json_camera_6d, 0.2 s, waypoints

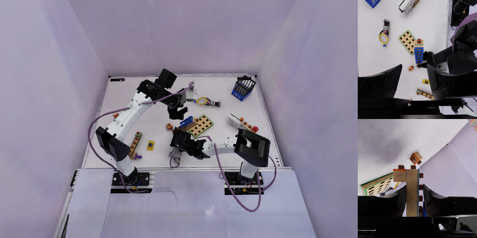R -1 68 962, -44 -29 85, -79 -33 -52, 43. L 16 -37 819, 71 32 63, 3 88 -48, 70. Camera 953, -2 -51 -86
{"right": {"position": [-0.001, 0.068, 0.962], "rotation": [-0.431, 0.899, 0.078, -0.786, -0.331, -0.522], "gripper": 0.043}, "left": {"position": [0.016, -0.037, 0.819], "rotation": [0.705, -0.361, -0.610, 0.031, 0.875, -0.483], "gripper": 0.070}}

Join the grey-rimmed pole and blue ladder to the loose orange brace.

{"right": {"position": [-0.012, 0.056, 0.943], "rotation": [-0.454, 0.888, 0.070, -0.742, -0.333, -0.582], "gripper": 0.000}, "left": {"position": [0.022, -0.026, 0.820], "rotation": [0.704, -0.367, -0.608, 0.005, 0.859, -0.512], "gripper": 0.070}}
